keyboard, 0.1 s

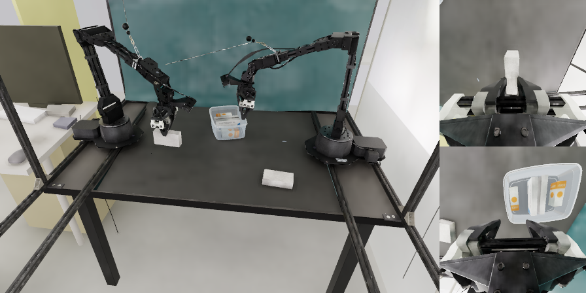R 94 539 1074, -20 98 -2, -8 0 100, 63. L -206 550 926, -1 100 0, -23 0 -97, 19. Camera 665, 0 55 83, 100 0 0

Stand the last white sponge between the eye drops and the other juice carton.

R> d5 s9 e1 L> d3 r2 w9 q1 x19
